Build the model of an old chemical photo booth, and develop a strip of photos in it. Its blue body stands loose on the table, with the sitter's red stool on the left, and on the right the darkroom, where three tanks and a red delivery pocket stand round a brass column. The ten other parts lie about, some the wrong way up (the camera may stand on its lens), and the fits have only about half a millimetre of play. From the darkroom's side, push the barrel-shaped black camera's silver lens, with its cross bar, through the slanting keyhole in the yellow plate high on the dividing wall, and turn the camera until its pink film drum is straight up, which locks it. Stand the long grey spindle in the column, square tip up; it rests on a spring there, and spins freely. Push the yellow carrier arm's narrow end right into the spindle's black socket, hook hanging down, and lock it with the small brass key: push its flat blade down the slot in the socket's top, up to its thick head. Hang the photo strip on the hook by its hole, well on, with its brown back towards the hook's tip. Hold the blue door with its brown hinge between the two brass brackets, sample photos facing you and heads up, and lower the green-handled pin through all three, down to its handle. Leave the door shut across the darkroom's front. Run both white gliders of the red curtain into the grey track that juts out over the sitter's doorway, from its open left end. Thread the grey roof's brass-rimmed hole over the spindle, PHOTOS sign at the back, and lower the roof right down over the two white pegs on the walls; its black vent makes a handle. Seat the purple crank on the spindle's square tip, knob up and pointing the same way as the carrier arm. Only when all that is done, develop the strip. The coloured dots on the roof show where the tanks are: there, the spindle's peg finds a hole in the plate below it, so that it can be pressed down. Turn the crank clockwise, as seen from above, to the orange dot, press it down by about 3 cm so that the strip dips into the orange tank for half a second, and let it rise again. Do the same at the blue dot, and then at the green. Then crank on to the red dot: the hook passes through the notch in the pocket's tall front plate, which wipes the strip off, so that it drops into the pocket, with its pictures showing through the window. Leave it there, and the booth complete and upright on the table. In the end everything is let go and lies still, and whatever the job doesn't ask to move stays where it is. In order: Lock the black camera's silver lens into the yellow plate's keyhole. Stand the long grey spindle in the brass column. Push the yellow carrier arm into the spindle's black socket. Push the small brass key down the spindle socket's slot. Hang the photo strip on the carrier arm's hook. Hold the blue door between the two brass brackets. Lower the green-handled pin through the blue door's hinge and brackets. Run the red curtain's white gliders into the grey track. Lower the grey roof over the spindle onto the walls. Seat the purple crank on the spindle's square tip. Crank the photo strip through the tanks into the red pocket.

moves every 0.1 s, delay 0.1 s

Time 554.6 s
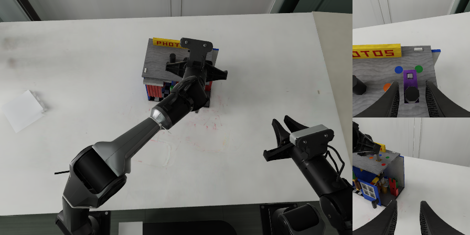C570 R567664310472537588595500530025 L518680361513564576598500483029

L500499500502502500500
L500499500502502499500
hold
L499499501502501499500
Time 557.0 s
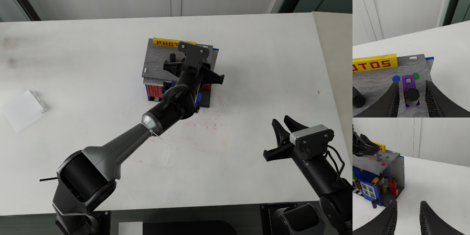C570 R567664310472537588595500530025 L519678361523553582596501472029

L501499500503501499500
hold
L500499499502502500500
hold
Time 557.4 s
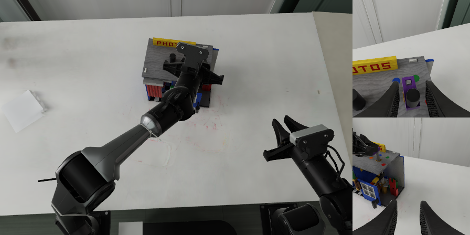C570 R567664310472537588595500530025 L519677361524550583596501471029

hold
hold
hold
hold
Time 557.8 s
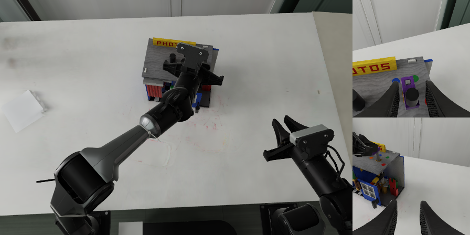C570 R567664310472537588595500530025 L519677361525549583595501470029

L500500500500500500472
L500501500500500500472
L500500500500500500486
L500500500500500500489
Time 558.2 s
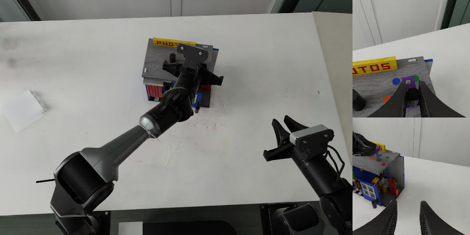C570 R567664310472537588595500530025 L519677361526549583595501470013

L500501500500500500489
L500501500500500500489
L500500500
L499499500
L499498500
